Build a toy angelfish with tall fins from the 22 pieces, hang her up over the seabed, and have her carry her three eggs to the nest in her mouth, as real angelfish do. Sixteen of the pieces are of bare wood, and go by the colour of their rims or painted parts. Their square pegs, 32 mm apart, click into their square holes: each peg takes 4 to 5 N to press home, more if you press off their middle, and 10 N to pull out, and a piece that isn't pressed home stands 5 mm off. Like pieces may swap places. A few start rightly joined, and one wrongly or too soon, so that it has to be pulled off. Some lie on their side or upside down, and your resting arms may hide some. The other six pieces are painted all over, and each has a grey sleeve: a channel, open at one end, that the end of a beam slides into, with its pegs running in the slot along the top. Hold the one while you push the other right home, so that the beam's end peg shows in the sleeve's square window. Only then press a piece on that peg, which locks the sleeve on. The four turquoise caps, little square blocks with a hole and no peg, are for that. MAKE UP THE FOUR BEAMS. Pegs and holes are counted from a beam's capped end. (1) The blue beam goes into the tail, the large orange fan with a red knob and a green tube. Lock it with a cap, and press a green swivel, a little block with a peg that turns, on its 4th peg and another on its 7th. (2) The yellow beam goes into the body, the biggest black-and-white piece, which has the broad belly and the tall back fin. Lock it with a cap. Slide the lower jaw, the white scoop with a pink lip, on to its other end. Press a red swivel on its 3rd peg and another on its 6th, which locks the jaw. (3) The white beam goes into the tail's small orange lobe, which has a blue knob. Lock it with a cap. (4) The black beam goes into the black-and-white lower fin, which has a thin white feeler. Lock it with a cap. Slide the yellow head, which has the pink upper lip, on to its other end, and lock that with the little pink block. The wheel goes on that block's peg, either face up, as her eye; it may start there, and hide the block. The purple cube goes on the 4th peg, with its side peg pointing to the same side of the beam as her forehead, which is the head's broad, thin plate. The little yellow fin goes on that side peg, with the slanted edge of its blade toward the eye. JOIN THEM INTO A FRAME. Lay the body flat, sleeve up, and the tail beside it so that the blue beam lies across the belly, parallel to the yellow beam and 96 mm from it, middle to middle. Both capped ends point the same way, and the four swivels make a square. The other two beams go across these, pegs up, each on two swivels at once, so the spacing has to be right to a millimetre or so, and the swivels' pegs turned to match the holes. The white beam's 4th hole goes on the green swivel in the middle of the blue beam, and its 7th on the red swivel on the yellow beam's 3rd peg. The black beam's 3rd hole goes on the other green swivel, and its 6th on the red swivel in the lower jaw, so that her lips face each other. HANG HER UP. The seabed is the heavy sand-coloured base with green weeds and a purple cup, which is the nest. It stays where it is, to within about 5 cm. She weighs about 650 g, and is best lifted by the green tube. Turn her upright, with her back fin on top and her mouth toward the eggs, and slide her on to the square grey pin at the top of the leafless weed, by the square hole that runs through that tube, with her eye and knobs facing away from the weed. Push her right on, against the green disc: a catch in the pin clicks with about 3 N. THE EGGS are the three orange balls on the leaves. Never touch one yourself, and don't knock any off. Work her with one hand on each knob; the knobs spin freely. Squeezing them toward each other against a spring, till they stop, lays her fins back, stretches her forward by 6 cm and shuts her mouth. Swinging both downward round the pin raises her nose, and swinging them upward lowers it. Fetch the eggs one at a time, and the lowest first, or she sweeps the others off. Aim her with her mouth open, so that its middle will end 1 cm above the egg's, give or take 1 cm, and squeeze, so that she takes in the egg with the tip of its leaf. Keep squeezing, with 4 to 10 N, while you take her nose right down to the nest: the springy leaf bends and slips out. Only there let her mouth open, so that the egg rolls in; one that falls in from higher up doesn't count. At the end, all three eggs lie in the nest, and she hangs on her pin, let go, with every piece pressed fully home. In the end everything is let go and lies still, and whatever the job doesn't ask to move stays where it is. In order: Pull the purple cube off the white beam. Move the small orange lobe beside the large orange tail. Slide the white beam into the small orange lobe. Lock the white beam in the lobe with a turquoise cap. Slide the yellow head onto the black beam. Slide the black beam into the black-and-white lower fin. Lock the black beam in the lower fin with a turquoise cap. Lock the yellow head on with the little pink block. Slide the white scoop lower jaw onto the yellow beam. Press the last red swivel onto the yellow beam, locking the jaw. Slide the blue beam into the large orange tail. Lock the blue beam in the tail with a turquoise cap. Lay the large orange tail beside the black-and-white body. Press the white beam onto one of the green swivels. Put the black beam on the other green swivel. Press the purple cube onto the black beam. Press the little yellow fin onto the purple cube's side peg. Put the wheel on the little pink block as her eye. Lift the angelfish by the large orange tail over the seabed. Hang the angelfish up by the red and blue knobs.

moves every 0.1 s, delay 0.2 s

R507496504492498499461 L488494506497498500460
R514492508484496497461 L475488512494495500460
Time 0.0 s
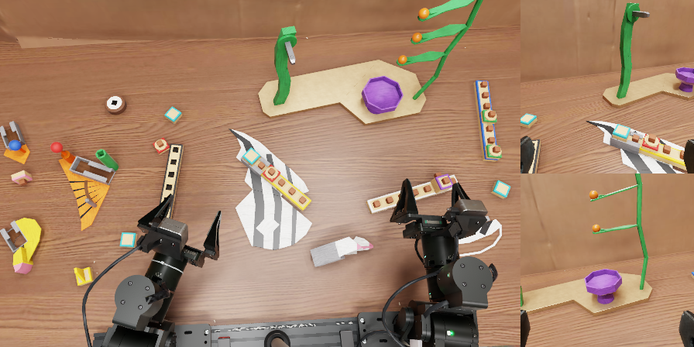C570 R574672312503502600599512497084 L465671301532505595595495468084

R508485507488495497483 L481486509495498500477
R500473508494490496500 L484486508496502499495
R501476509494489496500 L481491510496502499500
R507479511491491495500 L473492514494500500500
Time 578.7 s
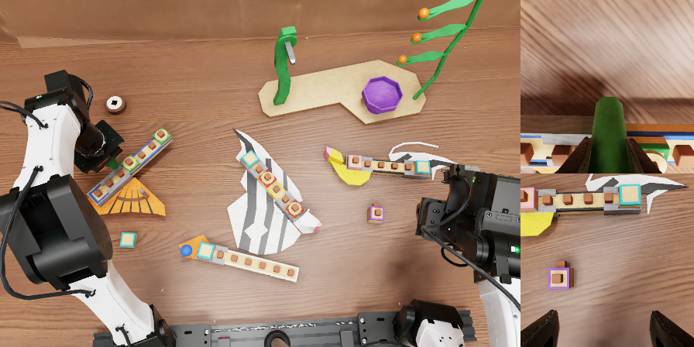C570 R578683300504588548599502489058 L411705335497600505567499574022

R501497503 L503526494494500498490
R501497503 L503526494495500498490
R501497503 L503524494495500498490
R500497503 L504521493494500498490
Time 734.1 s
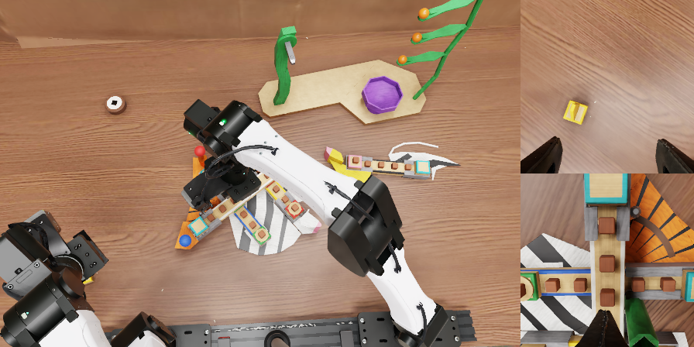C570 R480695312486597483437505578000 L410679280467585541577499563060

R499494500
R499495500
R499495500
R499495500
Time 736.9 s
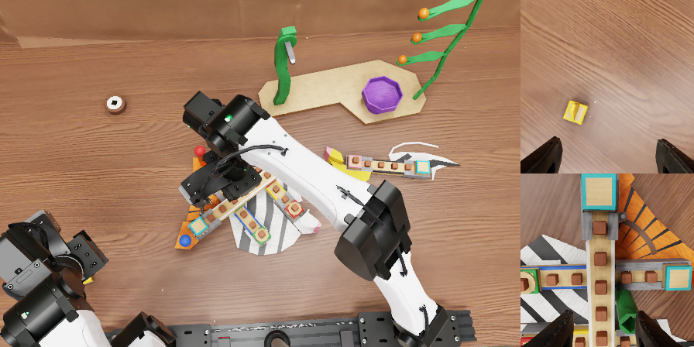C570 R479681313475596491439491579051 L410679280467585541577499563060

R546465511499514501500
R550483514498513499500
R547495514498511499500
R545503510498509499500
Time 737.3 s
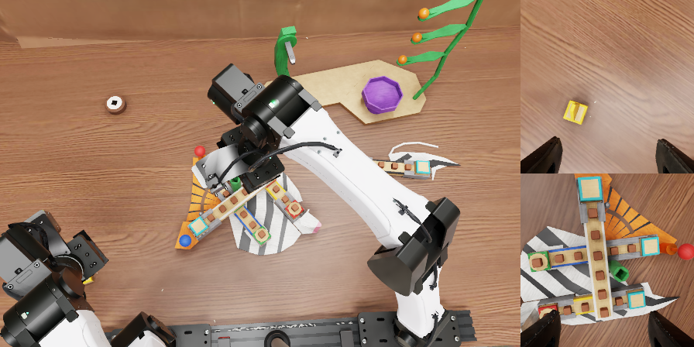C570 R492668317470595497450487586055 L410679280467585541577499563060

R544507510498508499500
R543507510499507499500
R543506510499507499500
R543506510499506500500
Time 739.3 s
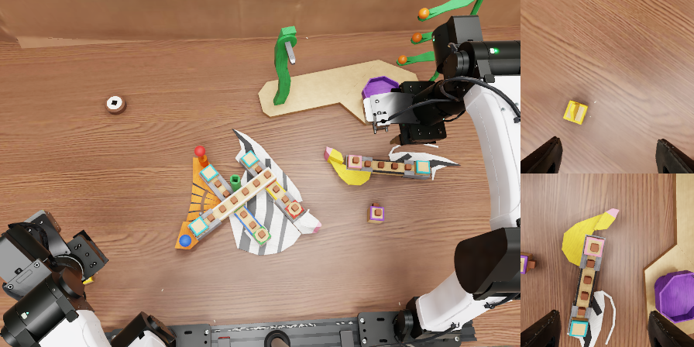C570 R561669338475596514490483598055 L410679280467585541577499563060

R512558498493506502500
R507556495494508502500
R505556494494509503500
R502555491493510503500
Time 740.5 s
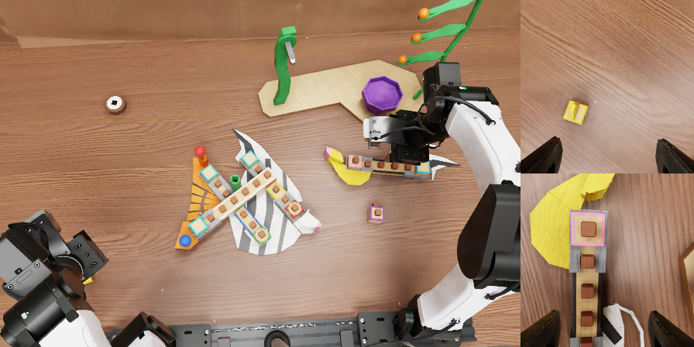C570 R566701340475596512505489599055 L410679280467585541577499563060

R503522495492503500500
R503521496493503500500
R503523496493503500500
R503523497493502500500
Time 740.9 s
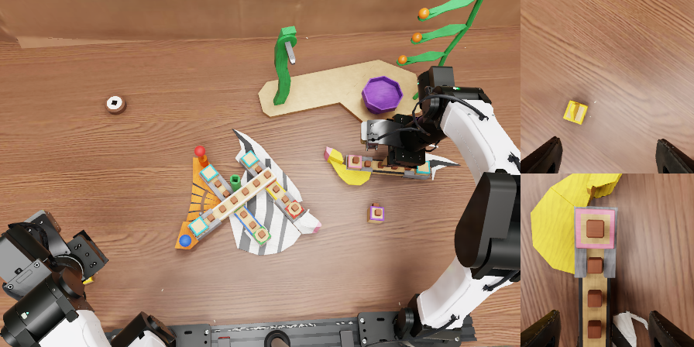C570 R566705339474596507506494600055 L410679280467585541577499563060

R503522497494502500500
R503519497494502499500
R503515498495502499500
R503514498496502499500
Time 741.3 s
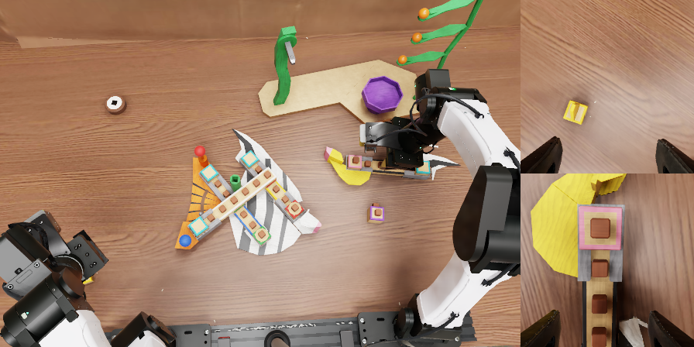C570 R566708338474597504506497600055 L410679280467585541577499563060

R504514498496503499500
R504514498496503499500
R504514498496503499500
R504514498496502499500
R504514498496502499500
R504514498496502499500
R504514498496502499500
R504514498496502499500
R504514498496502499500
R503512499497502499500
R503507500
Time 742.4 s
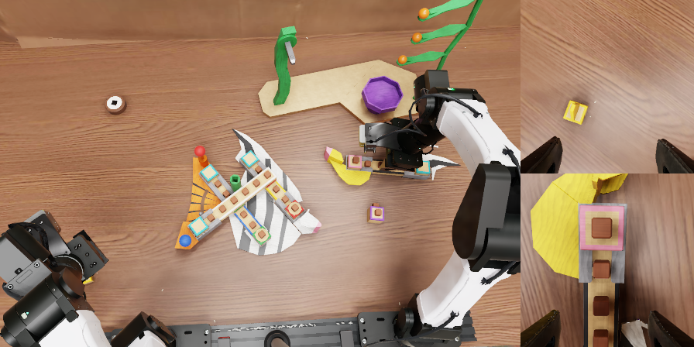C570 R566710338475597502507500600055 L410679280467585541577499563060

R502503500
R501502500
R501502500
R501502500
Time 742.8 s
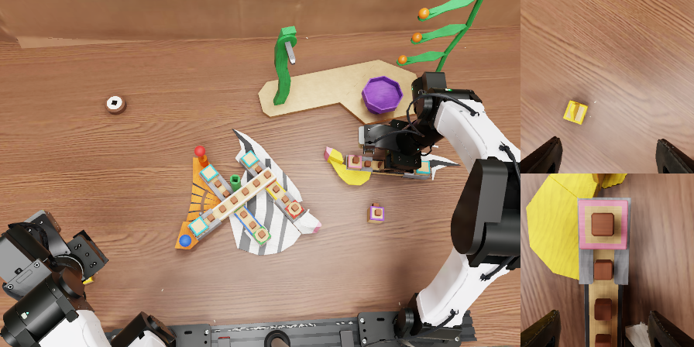C570 R566711338475597502508500600055 L410679280467585541577499563060

R501502500
R501502500
R501502499
R501502499
R501502499
R501502499
R501501498
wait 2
R502508498499500503500
R503514498499500505500
R501519496498500505500
R497520494498499504500
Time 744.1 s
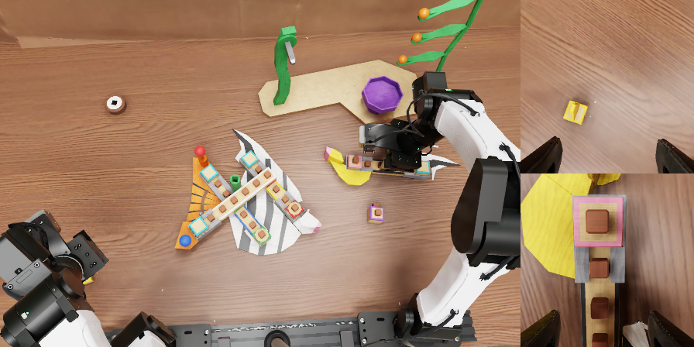C570 R568712339475597503510499600055 L410679280467585541577499563060

R494518491498498504500
R494513490497498504500
R494512490497498503500
R495512492498498503500
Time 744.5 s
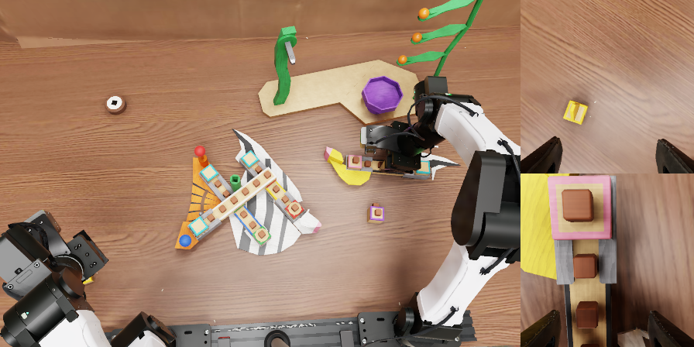C570 R568717340474596503510499599055 L410679280467585541577499563060

R495514492498498503500
R495512490497498503500
R495511490497498503500
R495510491498498503500
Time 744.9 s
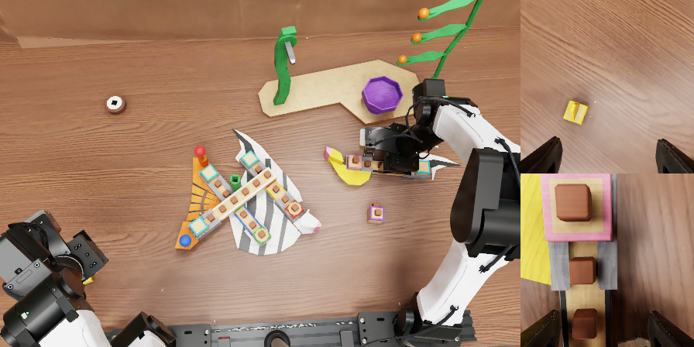C570 R568719340473596503510499600055 L410679280467585541577499563060

R495510491498498503500
R495509490497498503500
R495507491497498503460
R495506491498498503460
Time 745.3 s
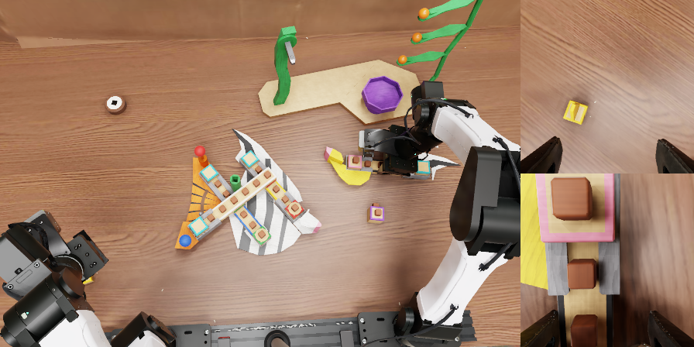C570 R568721340473596503510499600045 L410679280467585541577499563060

R495505492498499503466
R495505491498499503470
R495505491498499503470
R495505491498498503470
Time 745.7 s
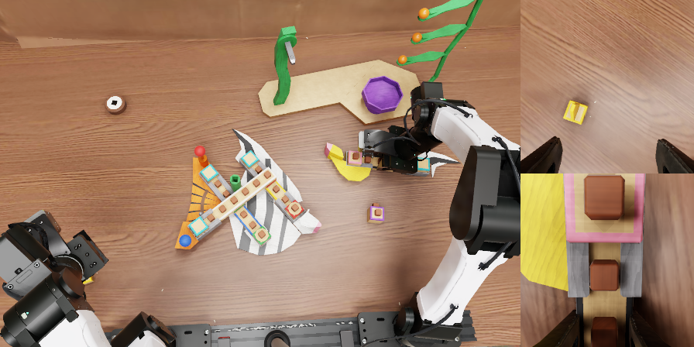C570 R568721340473596503510499600031 L410679280467585541577499563060

R495505491498499503490
R495505492498499503490
R495505491498499503490
R495505492498498503490
R495505491498498503490
R495505492498499503490
R495505491498499503490
R495505491498499503490
R495505491498498503490
R495505491498498503490
R495505492498498503490
R495505492498498503490
R495505492498498503490
R496482497500501502490
R497459502502503502490
R497449504503510502490
R497441514508518501490
R495441513509523501490
R492446507506526502490
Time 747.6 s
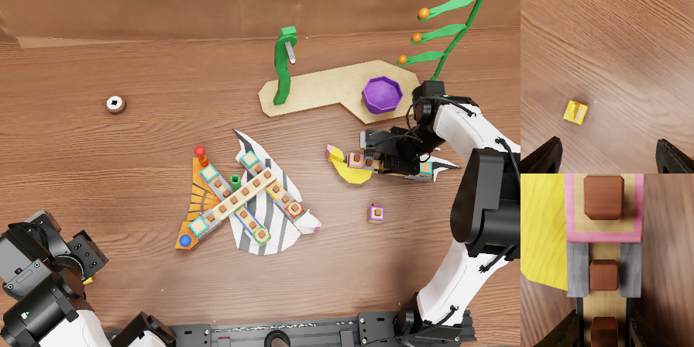C570 R568713338473596503519503598031 L410679280467585541577499563060

R490452501503528502490
R487455498502528502490
R481459494501528501490
R479462490501528500490
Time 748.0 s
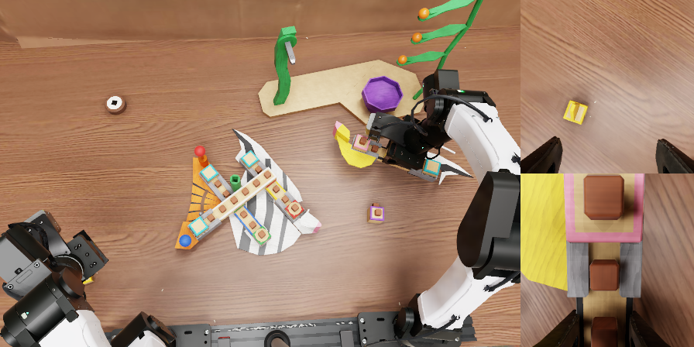C570 R566702338474596511544502590031 L410679280467585541577499563060

R476469485500529500490
R475476479499529500490
R473482478498530500490
R473485479499530500490
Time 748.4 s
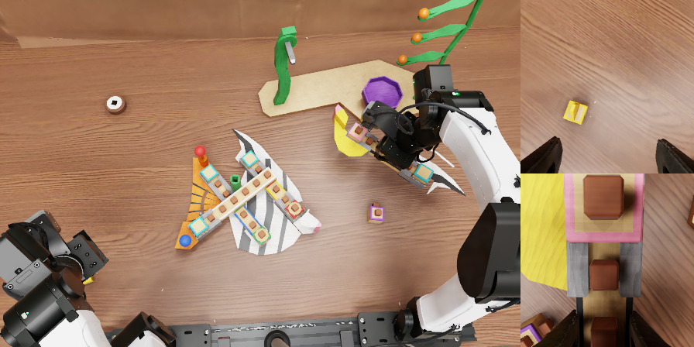C570 R559695334477596516563503577031 L410679280467585541577499563060

R473487481501531499490
R474489483502531499490
R475489484502532499490
R476490485502532499490
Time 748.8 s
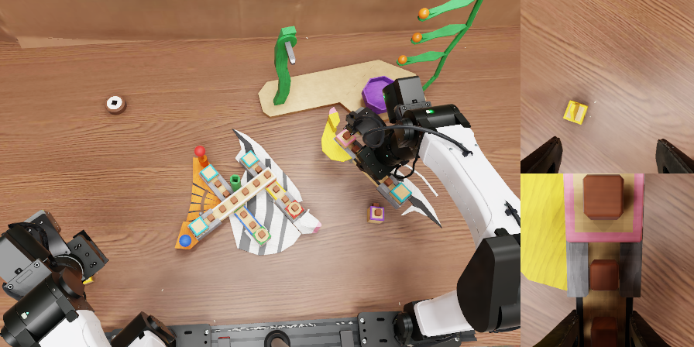C570 R548694327483597517581504559031 L410679280467585541577499563060

R476490485503532499490
R477490485504532499490
R477490486504533499490
R478490486505533499490
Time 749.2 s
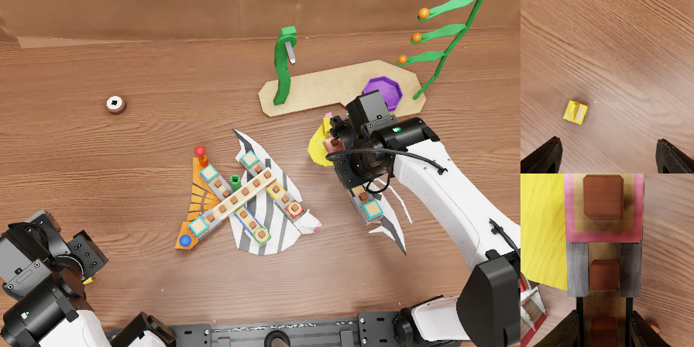C570 R537694321490598519595503532031 L410679280467585541577499563060

R478490486504533499490
R479490485504533499490
R478489487504533499490
R475489491505532500490
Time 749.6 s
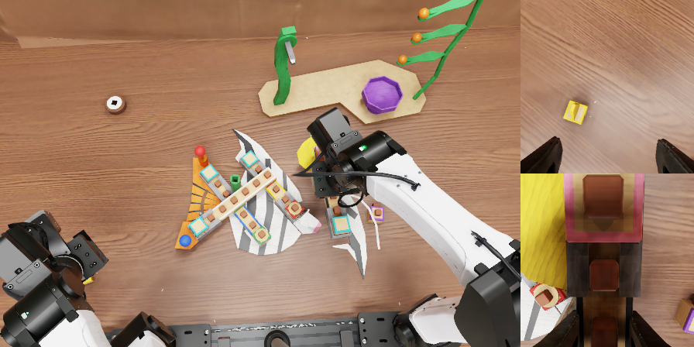C570 R529694315497598520600501508031 L410679280467585541577499563060

R473489494506532500490
R473488494506532500490
R473488494506532500490
R472488494507532500490
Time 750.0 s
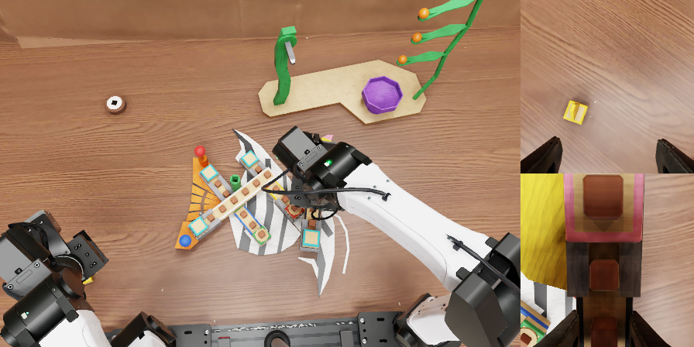C570 R520694309505598519598499481031 L410679280467585541577499563060

R471489493507532500490
R471490493507531500490
R471491493507531500490
R471492493506531501490
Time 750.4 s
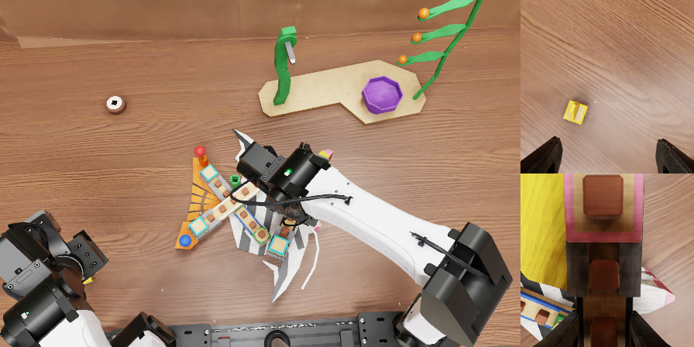C570 R511694304513598517589496454031 L410679280467585541577499563060

R476500495506530501490
R483506497506528501490
R490506498505522500490
R493504500505514501490
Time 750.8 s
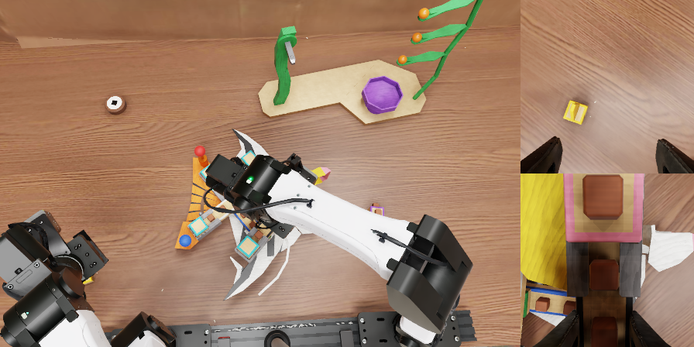C570 R503698301519597513570496429031 L410679280467585541577499563060

R494502501505508501490
R495503501504504501490
R497503500503502500490
R499505498
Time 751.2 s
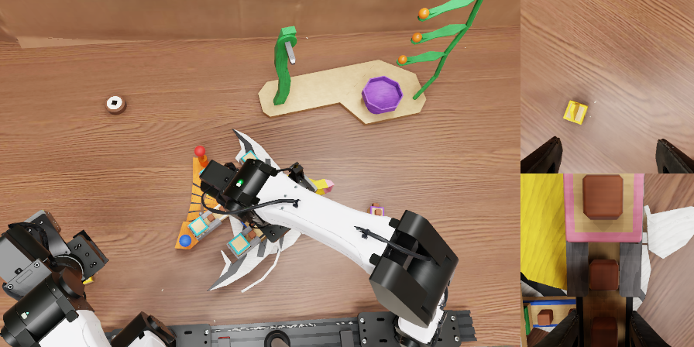C570 R502699301519597513563498422031 L410679280467585541577499563060

R500506497
R501509496
R502510496
R502509496
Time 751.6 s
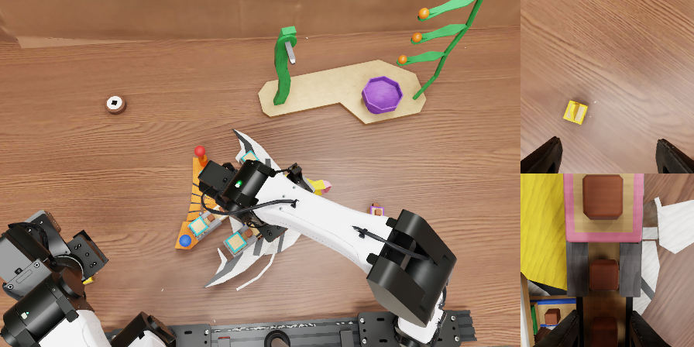C570 R501701301518597514562499422031 L410679280467585541577499563060

R502505496
R502503496
R502501497
R502501497
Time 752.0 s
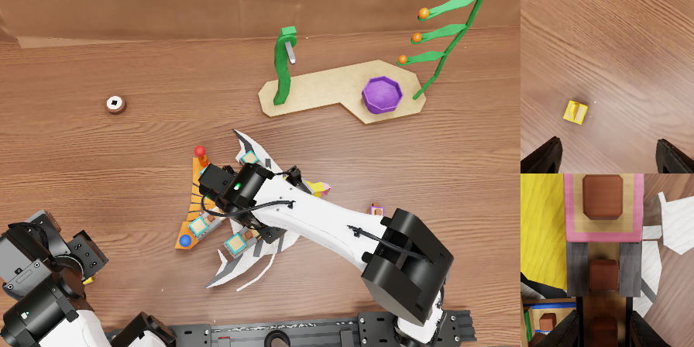C570 R501703301519597513562499422031 L410679280467585541577499563060

R502501497
R502501497
R502501497
R502501497
R502501497
R502500499
R502499501
R502499502
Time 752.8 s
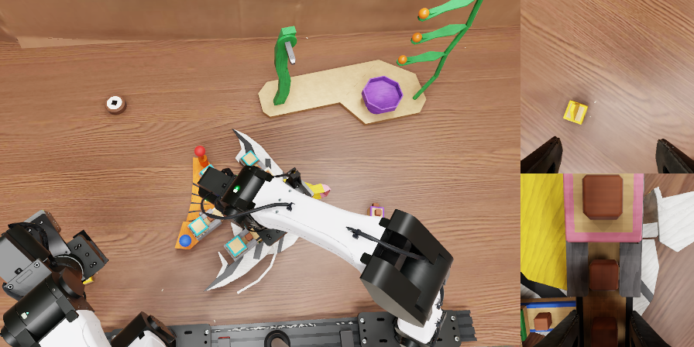C570 R501703300520597513562498422031 L410679280467585541577499563060

R502499502
R501499502
R501498502
R501498502
R501502501
R501504500
R501506499
R502506499502499498490
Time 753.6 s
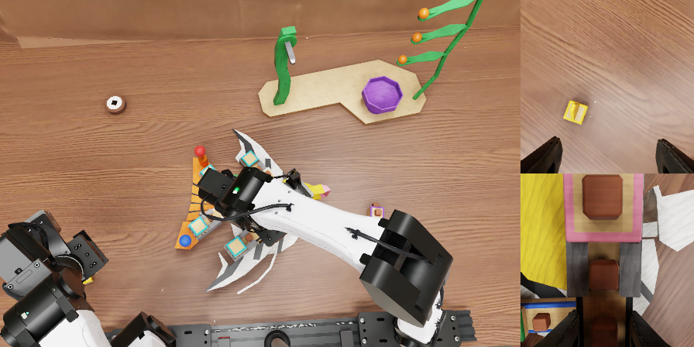C570 R501704300519597514562498422031 L410679280467585541577499563060

R502507500502499498490
R502508500502499497490
R502505501
R502503501
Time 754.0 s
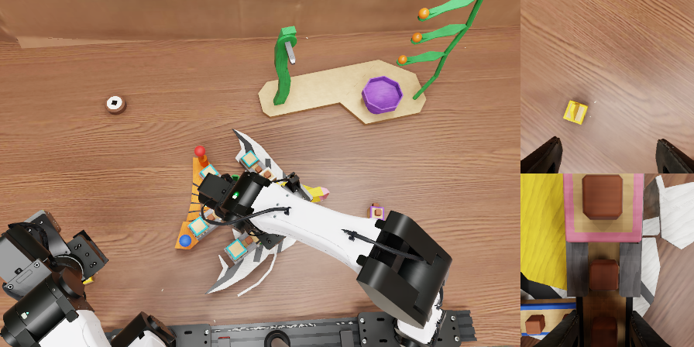C570 R501707299520597514563499422031 L410679280467585541577499563060

R502500502
R502500502
R502500502
R502500501
R502500501
R501500502
R501499502
R501499502
R501499502
R501499502
R501499502
R501499502
hold
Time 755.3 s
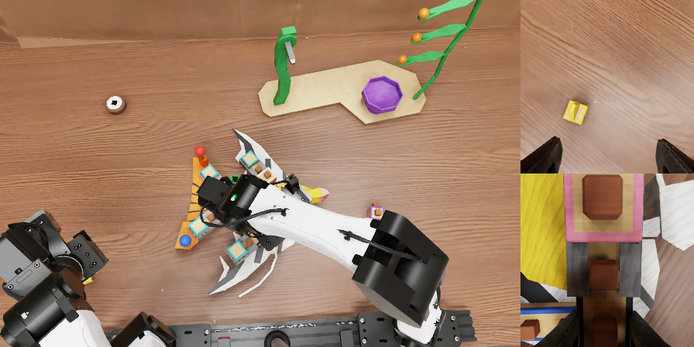C570 R501707299521597515563498422031 L410679280467585541577499563060

hold
hold
hold
R500501501500501501490
